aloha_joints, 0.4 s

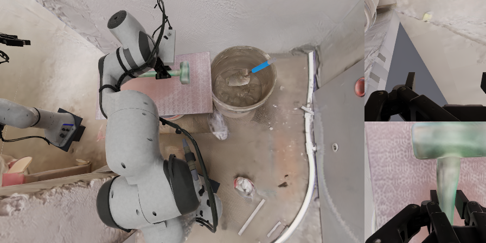R joints 23 4 14 -112 -10 111 -72, 463 -176 392, 2 -17 -98, -93 -37 5, 30. L joints 4 -64 8 -162 2 127 7, 349 532 501, 49 -1 -87, 0 100 -1, 88. Camera 225 -518 1149, 7 25 -97, 39 -90 -20
[0.063, -1.109, 0.136, -2.819, 0.040, 2.222, 0.123, 0.99, 0.408, 0.070, 0.238, -1.960, -0.179, 1.940, -1.260, 0.34]

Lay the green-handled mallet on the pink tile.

[0.063, -1.109, 0.136, -2.819, 0.040, 2.222, 0.123, 1.00, 0.457, 0.251, 0.256, -1.751, -0.242, 1.882, -1.236, 0.00]
